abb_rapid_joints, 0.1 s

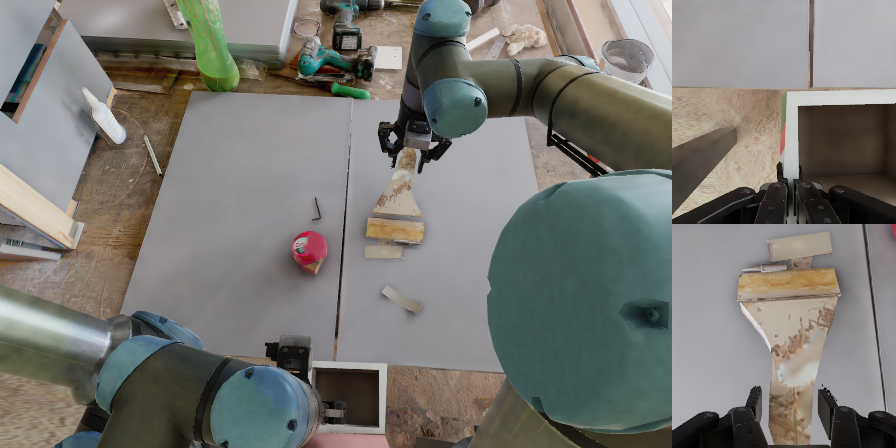R joints 95 -69 99 -117 -89 14, 559 -121 106, -7 3 -100, 16 99 2, 49. L joints -13 -125 150 -117 -87 -281, 93 57 102, 4 -6 -100, -3 -100 6, 5. Camera 75 1 765, 46 3 -89, 3 -100 -2
T_ROB_R: MoveAbsJ [94.6,-69.4,99.3,-116.7,-89.0,14.4], vmax, fine, tool0;
T_ROB_R: g_MoveTo 48.9;
T_ROB_L: MoveAbsJ [-12.9,-125.2,149.6,-117.2,-87.4,-280.7], vmax, fine, tool0;
T_ROB_L: g_MoveTo 5.0;

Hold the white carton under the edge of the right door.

T_ROB_R: MoveAbsJ [97.1,-71.2,101.7,-117.7,-89.4,7.8], vmax, fine, tool0;
T_ROB_R: g_MoveTo 8.6;
T_ROB_L: MoveAbsJ [-11.5,-110.7,152.8,-134.8,-87.4,-279.0], vmax, fine, tool0;
T_ROB_L: g_MoveTo 0.3;
